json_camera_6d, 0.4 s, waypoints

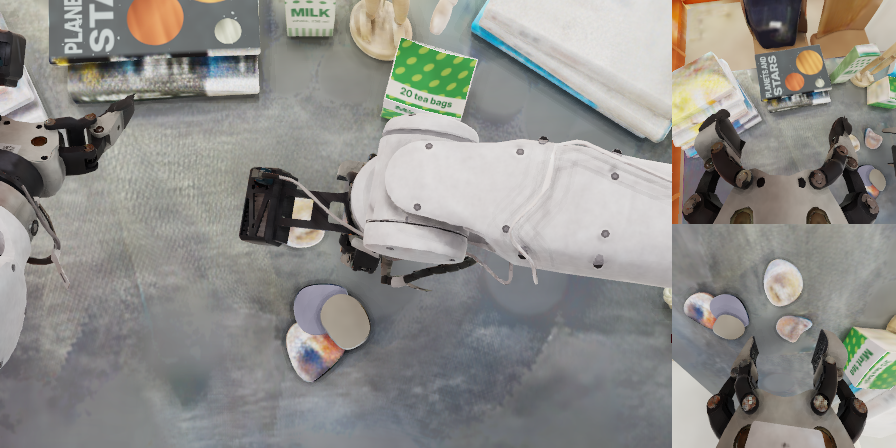R 21 -5 861, -19 8 98, 14 -98 11, 79. L -245 -116 733, 10 -70 70, 99 12 -2, 120. Camera 913, 0 -15 -99
{"right": {"position": [0.021, -0.005, 0.861], "rotation": [-0.970, -0.163, -0.179, 0.144, -0.983, 0.112], "gripper": 0.079}, "left": {"position": [-0.245, -0.116, 0.733], "rotation": [0.068, -0.702, -0.709, 0.993, 0.116, -0.019], "gripper": 0.120}}

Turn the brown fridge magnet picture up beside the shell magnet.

{"right": {"position": [0.020, 0.012, 0.861], "rotation": [-0.967, -0.183, -0.176, 0.165, -0.980, 0.116], "gripper": 0.078}, "left": {"position": [-0.241, -0.099, 0.728], "rotation": [0.049, -0.713, -0.700, 0.988, 0.136, -0.068], "gripper": 0.115}}
